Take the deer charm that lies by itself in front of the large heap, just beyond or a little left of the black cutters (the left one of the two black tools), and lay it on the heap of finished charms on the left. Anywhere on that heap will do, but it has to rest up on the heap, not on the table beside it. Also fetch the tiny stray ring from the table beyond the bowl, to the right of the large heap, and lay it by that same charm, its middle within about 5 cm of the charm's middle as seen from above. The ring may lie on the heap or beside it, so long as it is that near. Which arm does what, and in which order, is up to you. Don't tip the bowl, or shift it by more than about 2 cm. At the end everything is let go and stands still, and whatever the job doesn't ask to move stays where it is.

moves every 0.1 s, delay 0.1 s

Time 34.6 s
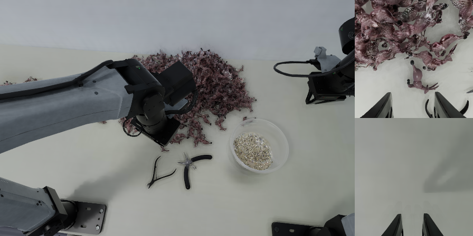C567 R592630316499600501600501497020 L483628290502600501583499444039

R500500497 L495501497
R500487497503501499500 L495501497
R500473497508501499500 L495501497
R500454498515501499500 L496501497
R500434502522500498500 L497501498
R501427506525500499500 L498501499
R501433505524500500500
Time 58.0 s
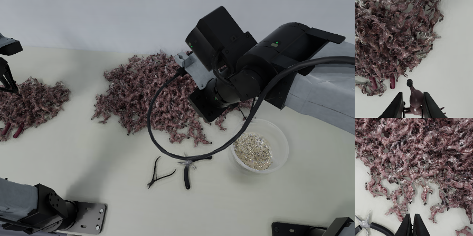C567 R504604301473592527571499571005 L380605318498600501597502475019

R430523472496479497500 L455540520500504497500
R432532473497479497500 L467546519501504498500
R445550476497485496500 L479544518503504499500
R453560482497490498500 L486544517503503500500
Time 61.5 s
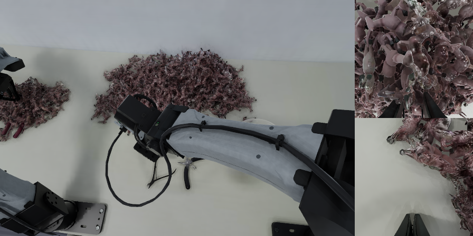C567 R474638289469593519552500585005 L367627322499600499596500472019

R504508497 L499503504
R504508497498500498500 L499503504
R504507497498500498514 L500502504501500499514
R504506497498500498512 L500501504501500499510
R504499497498500498508 L499494504501500499506
R503493495497499498500 L498488504
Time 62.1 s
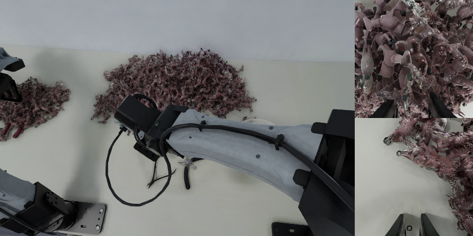C567 R474638290469593521553498585016 L367627322500600499596500472030

R503486495497499498500 L498481504
R503479495497499498500 L499474503
R503464495 L504464500
R504452494 L508455496
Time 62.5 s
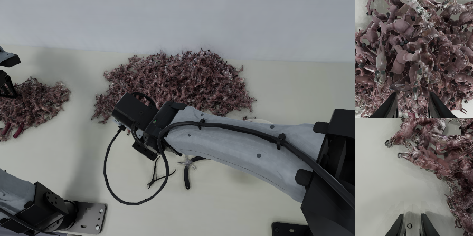C567 R474635290471594520553498585016 L365622324498600501596502472030

R511434495498501500500 L525448489499502498500
R519419495497503500500 L541444483499503498500
R540413496497510500500 L562451475499507498500
R557413499496517500500 L576458472501510499500
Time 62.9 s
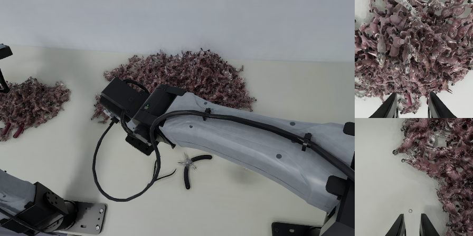C567 R474620291471594519554499584016 L372611322499600500595501468030

R579433502495523498517 L583474467500510499500
R591452505494526496517 L580485468500509499500
R596470504494526495527 L576491471500508499495
R598481501493526495519 L573492473502508499495
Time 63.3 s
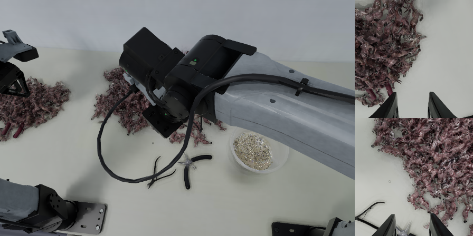C567 R495604296476594523573502569041 L399607312500600497588499453028

R596484499494525495529 L572492475503507500495
R593483500495525496520 L572492476505506500500
R591482499496524497528 L572493478505506499500
R591482498496524497519 L571494478505505499500
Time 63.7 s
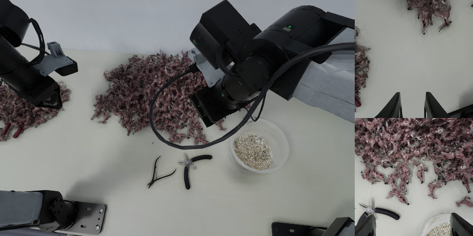C567 R522601301486596523589502546078 L423608304499600496580498439023

R590486496495523496520 L571495478504504499495
R586490495495522496511 L571495477504504498495
R576498493495517497506 L571497476504504498500
R567505492495513497500 L570498476504503497500
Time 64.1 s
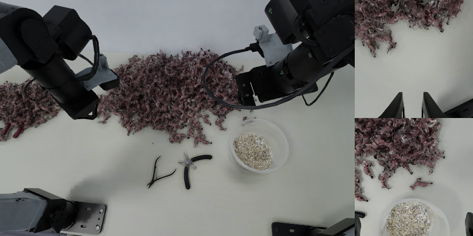C567 R549600306494597523598501519097 L447608297498600497570499428019

R551510492496505498500 L565509478503501497500
R537513493 L561521481502500497500
R522512494500497500500 L548534487501497498500
R513510497502496501500 L539540490501495497500
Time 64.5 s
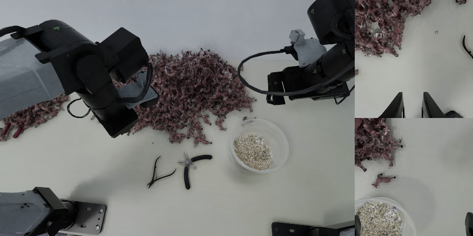C567 R564607305500599516599499511097 L466614289497600498563500422019

R505502499503496502500 L527537496502494496500
R502497499503497502500 L522532500503494495500
R501494498503497502500 L519524502503495495500
R501495497502498502500 L516518502503496495500
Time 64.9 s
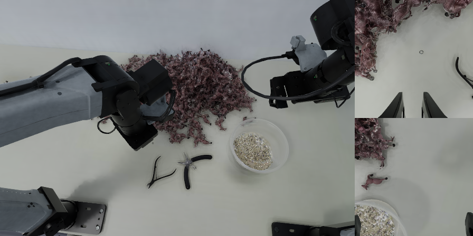C567 R565608306500598517599498512097 L471627288497600498565501424019

R501495496502498502500 L513509501502497496500
R501495495502498502500 L510503500502498497500
R501495495502498502500 L509500499501498497500
R501495495 L507499499
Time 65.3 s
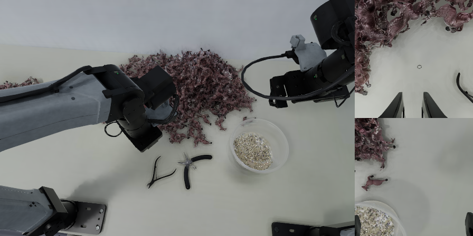C567 R565608307500598518599498513097 L473629288499600500566501425019

R501495494 L505499498
R501495494 L505499497
R501495494 L505499497
R501495494 L504499497
R501495494 L504499497
R501495494 L504499497
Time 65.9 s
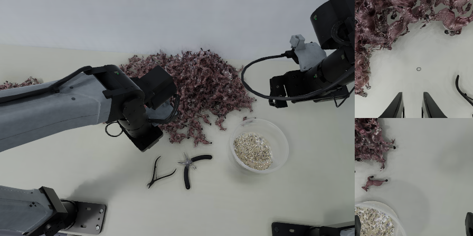C567 R565609307500598518599498513097 L473629289499600500567501425019

R501494495 L504499497
R500492496 L504499497
R499493498 L504499497
R499497498 L504499498
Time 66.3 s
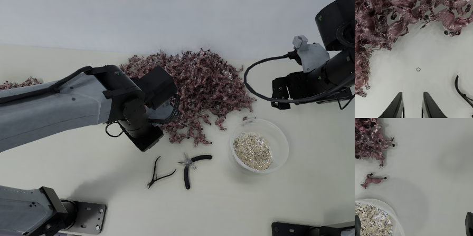C567 R566607306499598520599499514097 L473629288499600500567501426019

R499500498 L503499498
R499500498 L502499499
R499500498
hold
